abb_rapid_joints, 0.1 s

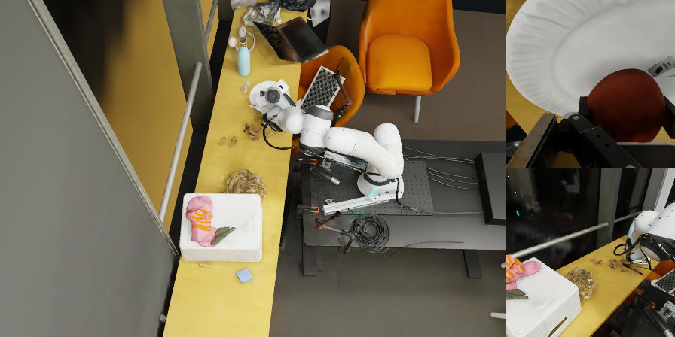R joints 2 69 -46 -99 32 171 44, 511 -538 25, 2 -61 -79, 100 3 0, 65. Camera 509 979 2082, 3 -45 -89, -100 -7 -1
MoveAbsJ [2.5,68.8,-46.4,-99.2,32.2,171.3,43.7], vmax, fine, tool0;
g_MoveTo 65.3;

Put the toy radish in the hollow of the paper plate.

MoveAbsJ [2.1,69.1,-46.1,-98.8,32.4,171.4,43.3], vmax, fine, tool0;
g_MoveTo 26.0;
